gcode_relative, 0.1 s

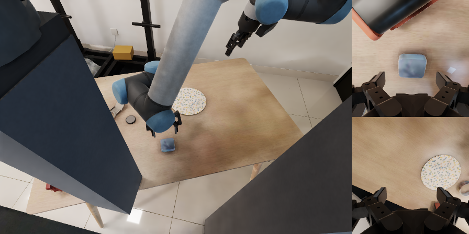R 589 -102 293, 12 18 -98, -83 55 0, 85. L 248 126 75, -31 -14 -94, 41 -91 0, 85. Camera -120 -1 716, 58 13 -80, 21 -98 0

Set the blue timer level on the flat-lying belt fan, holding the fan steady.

T2 G91 G1 X-2.7 Y-0.9 Z-8.5
